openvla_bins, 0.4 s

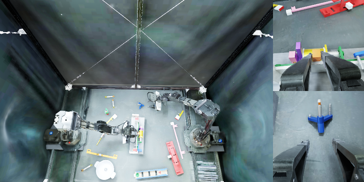R 97 107 1283, -73 28 62, 1 -91 42, 38. L 9 306 1138, 90 20 39, -5 93 -37, 13. Camera 1244, 2 -45 -89

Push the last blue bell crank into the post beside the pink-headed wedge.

118 130 137 129 127 122 200 128 128 128 128 128 128 0
